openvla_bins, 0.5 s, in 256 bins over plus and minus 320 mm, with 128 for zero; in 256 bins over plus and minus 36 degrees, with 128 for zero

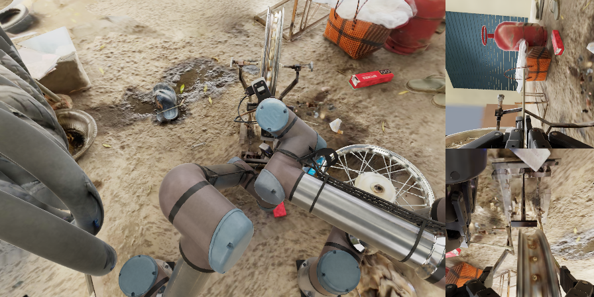R 162 -145 925, 15 -22 96, -99 -11 13, 87. L 261 -98 951, 37 -76 53, 2 58 81, 5. Camera 1092, 0 -53 -85

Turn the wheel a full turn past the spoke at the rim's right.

129 119 122 130 128 128 254 128 128 128 128 128 128 0
